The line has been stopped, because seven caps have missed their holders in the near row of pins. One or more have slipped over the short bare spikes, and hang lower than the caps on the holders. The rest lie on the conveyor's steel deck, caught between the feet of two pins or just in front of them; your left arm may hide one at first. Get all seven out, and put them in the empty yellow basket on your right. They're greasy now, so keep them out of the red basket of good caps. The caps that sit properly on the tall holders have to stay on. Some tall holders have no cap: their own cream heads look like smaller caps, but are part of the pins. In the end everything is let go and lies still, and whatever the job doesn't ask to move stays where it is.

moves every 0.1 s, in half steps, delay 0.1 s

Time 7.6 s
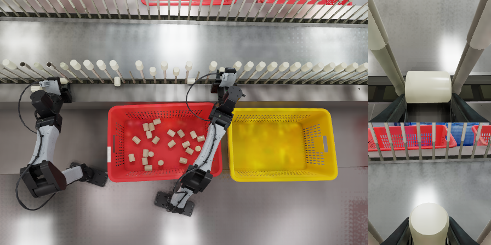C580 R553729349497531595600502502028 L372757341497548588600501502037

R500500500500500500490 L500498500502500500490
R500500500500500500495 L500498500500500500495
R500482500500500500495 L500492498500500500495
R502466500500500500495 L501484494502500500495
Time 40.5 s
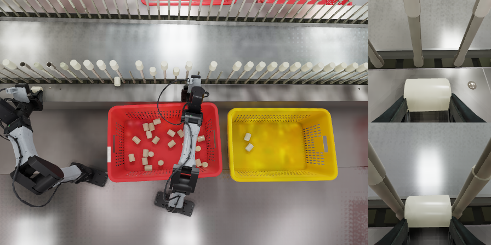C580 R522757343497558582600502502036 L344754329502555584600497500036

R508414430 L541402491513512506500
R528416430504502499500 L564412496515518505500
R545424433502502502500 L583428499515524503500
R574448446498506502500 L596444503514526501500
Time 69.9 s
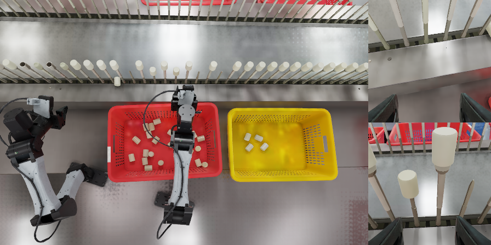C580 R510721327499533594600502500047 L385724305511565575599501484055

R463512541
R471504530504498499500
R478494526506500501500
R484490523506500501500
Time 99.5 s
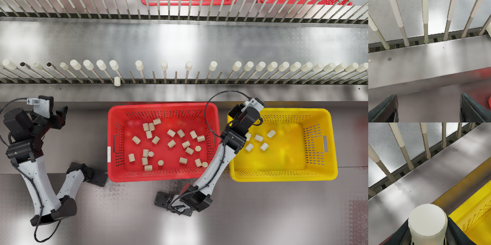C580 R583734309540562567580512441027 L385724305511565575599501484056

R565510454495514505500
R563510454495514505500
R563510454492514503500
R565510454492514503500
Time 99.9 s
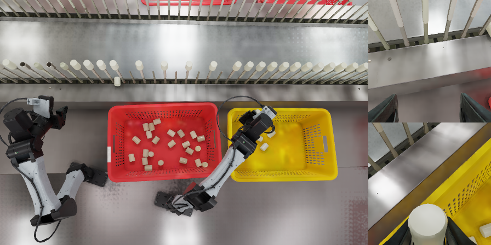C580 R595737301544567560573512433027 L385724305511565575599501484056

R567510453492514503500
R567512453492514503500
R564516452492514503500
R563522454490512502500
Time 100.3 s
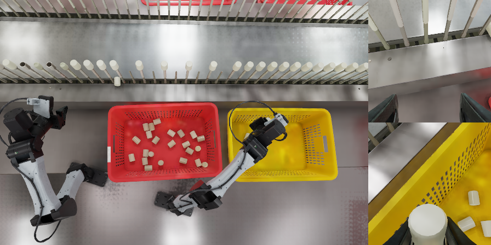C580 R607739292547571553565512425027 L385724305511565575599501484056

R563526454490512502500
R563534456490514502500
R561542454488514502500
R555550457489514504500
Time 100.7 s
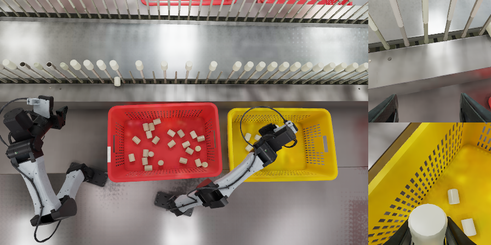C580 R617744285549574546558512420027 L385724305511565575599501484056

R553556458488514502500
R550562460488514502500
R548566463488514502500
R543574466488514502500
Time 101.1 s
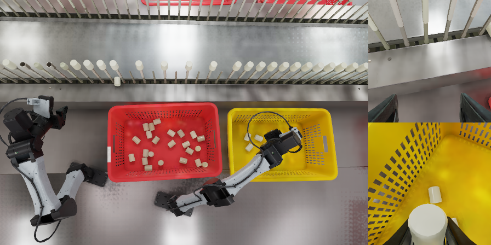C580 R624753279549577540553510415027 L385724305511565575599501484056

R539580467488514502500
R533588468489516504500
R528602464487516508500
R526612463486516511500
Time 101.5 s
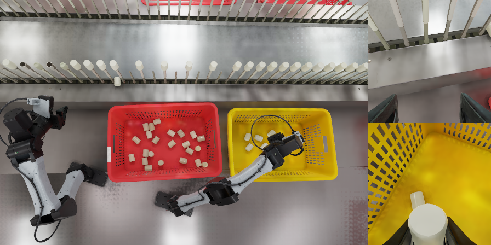C580 R632763275553578534547507412027 L385724305511565575599501484056

R526614463486516511500
R515584471489514508500
R511574474491512506500
R512566476491512506500
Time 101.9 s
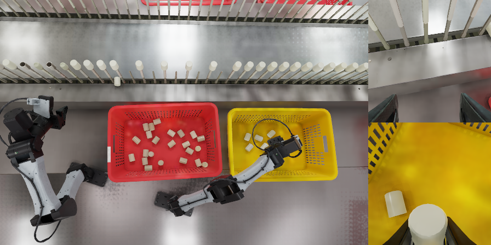C580 R636774272552581528542505409027 L385724305511565575599501484056

R511570474491512506500
R508562476491510506500
R506552479493510505500
R505544481494508503500
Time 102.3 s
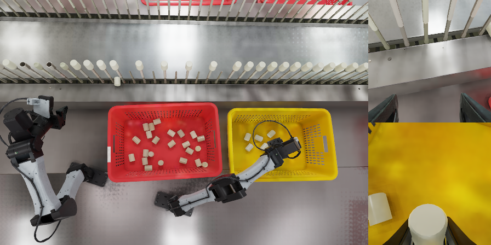C580 R639781269552582525538504408027 L385724305511565575599501484056

R505544483494508503500
R503544483493508505500
R501546482493508505500
R503542485492506503500
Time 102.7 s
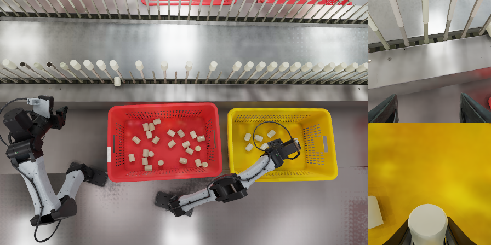C580 R640786268551583522536503407027 L385724305511565575599501484056

R503532485494506503500
R505530485496506501500
R506522487496506501500
R502518489496506501500
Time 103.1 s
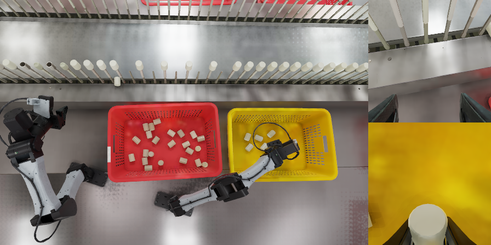C580 R641788267551583521535502406027 L385724305511565575599501484056

R499518492496504501500
R499516492496504501500
R499514492
R499514492
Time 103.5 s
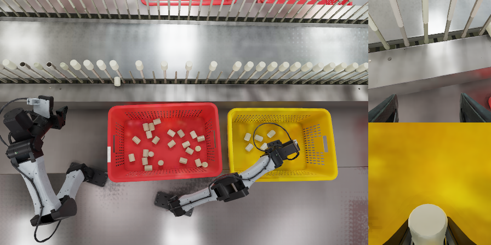C580 R641789267551583521535502406027 L385724305511565575599501484056

R497514494
R495514495
R493516497
R493512497
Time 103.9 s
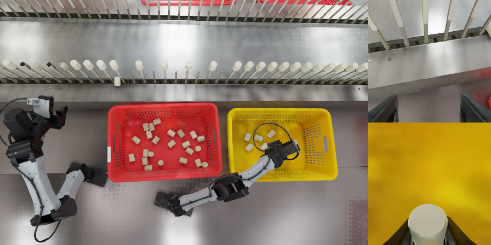C580 R641790266552584519533501406027 L385724305511565575599501484056

R496506501
R498504502
hold
hold
hold
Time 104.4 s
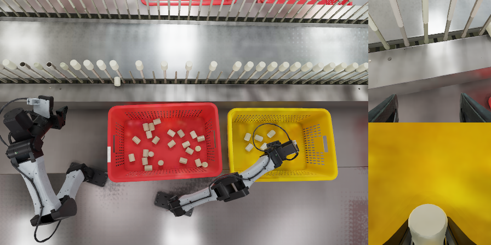C580 R641791265551584518533501406027 L385724305511565575599501484056

R498498502500500500520
R498498502500500500520
R500498502500500500512
hold
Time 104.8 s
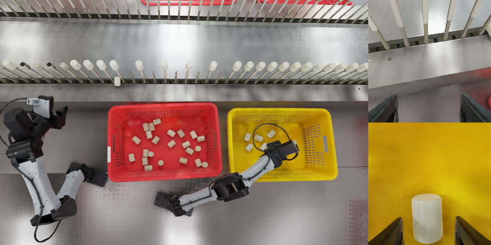C580 R641791265551584518533501406047 L385724305511565575599501484056

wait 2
R500496500
R500496500
R500496500
R500496500
R500496500
hold
R500496500
R500496500
hold
R496488501
R492482501502498500500
R481454506502494498500
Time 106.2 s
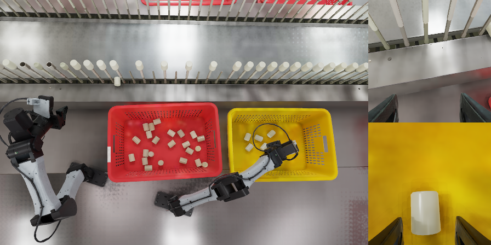C580 R641791265551584518533501405047 L385724305511565575599501484056

R469428510504490497500
R460400513505486495500
R460370524510484490500
R457360530510480488500
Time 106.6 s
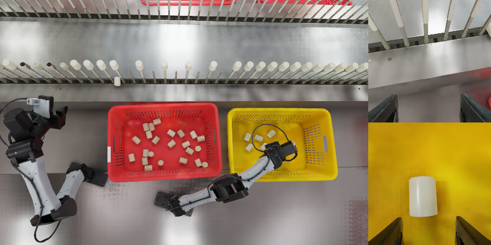C580 R637785264549585518533501406047 L385724305511565575599501484056

R451370533510478490500
R449382532509478492500
R448388530509478492500
R448386530508478490500
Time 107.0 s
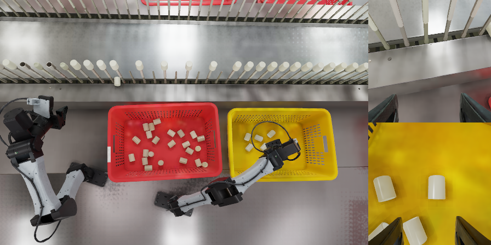C580 R631772266549584523539502408047 L385724305511565575599501484056

R447378532510478488500
R441376533512476488500
R437376536512476488500
R429384535512476488500
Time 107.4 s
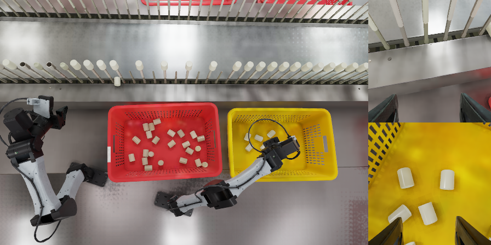C580 R623759269547583528546504411047 L385724305511565575599501484056

R423394536512476488500
R413408536512476488500
R404428534511476492500
R402446534509476492500
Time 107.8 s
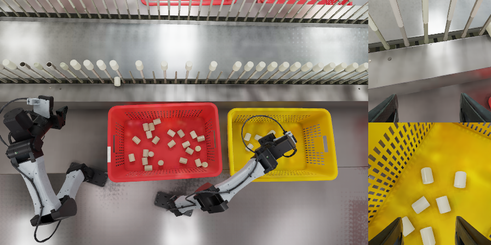C580 R612748274548580535554505416047 L385724305511565575599501484056

R402454534509476492500
R402462532509476492500
R400466532509478492500
R400470532511478494500
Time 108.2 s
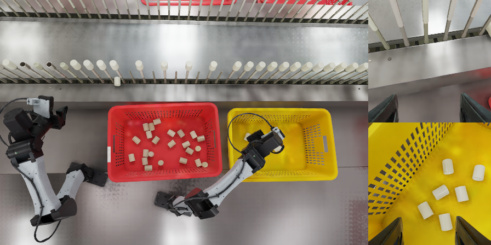C580 R600745278546579541560506421047 L385724305511565575599501484056

R400474530511480494500
R401476528509480494500
R401478526509482494500
R403478526511484494500
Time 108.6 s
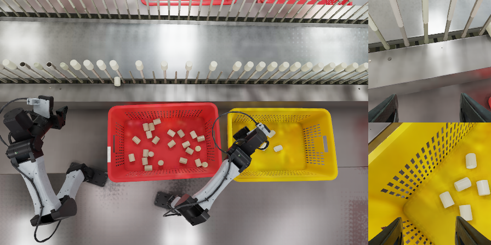C580 R585745283543577548569506428047 L385724305511565575599501484056

R405478523511486494500
R408480521509486494500
R410480520509486494500
R410482520509488494500
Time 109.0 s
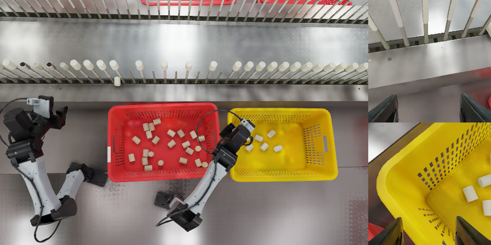C580 R570744288540574554575507435047 L385724305511565575599501484056

R410482520509488494500
R410484518509488494500
R412484518509488494500
R411484516509488494500
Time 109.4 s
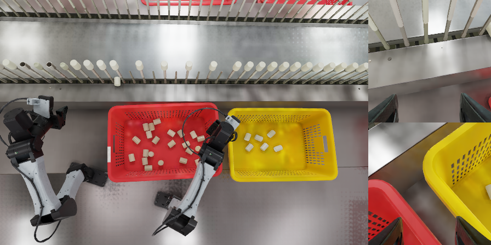C580 R553744293536572559581507442047 L385724305511565575599501484056

R413484516509488496500
R413484516509490496500
R416484517509490496500
R413486516509490494500
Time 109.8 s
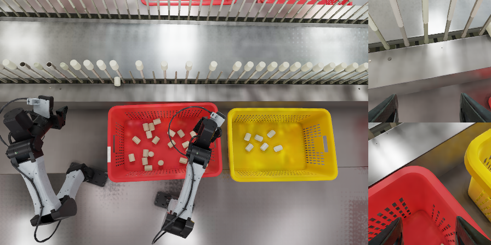C580 R539744297532570564586507449047 L385724305511565575599501484056

R415486515509490494500
R417486513509490496500
R419486515511490496500
R419486515511490496500
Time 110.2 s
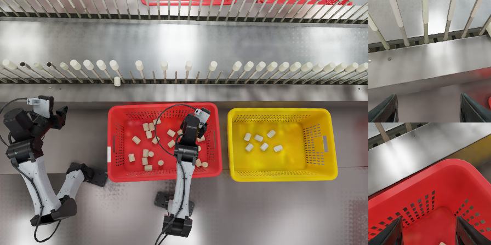C580 R524744301528568568590506457047 L385724305511565575599501484056

R417486513509490496500
R417488513509490496500
R418490517509490496500
R418496519508490497500
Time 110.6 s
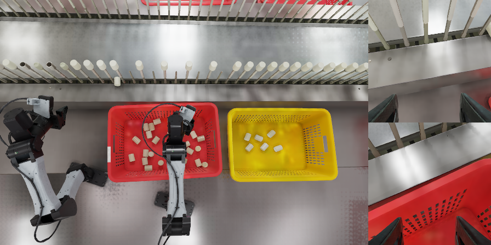C580 R510742305523564573593507464047 L385724305511565575599501484056

R420502521505490495500
R419502523505490495500
R419494525508490497500
R418486527510490498500
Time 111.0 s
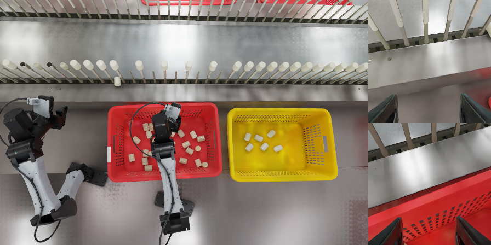C580 R496746307519564574596504472047 L385724305511565575599501484056

R416476531512490498500
R417472533512490498500
R414472532512490498500
R414474532512488498500
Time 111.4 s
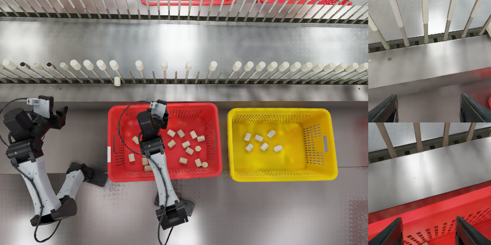C580 R482746312515562577598503479047 L385724305511565575599501484056

R414474532512488500500
R414474532512488500500
R412476530512488500500
R410476531512488498500
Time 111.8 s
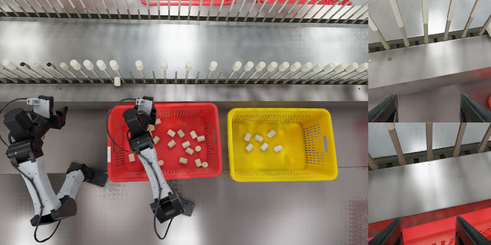C580 R468746316510560580599502487047 L385724305511565575599501484056

R410478529512488498500
R412476530512488498500
R412476528512486498500
R412478532512486498500
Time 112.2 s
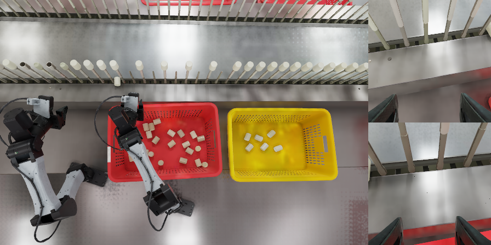C580 R456746320505558581600501493047 L385724305511565575599501484056

R413484534510486498500
R440484525508490497500
R450492529508492497500
R455492533508494497500
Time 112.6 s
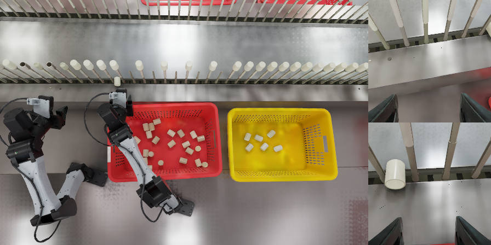C580 R444747325501556583600501498047 L385724305511565575599501484056

R453494535508492497500
R463494523506494497500
R471494519506494499500
R476488523508494501500
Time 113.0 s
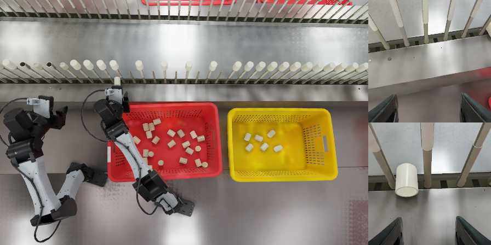C580 R439750329500556583600500500047 L385724305511565575599501484056

R476490523508496499500
R477494520506496499500
R479494520504496499500
R481492518504496499500
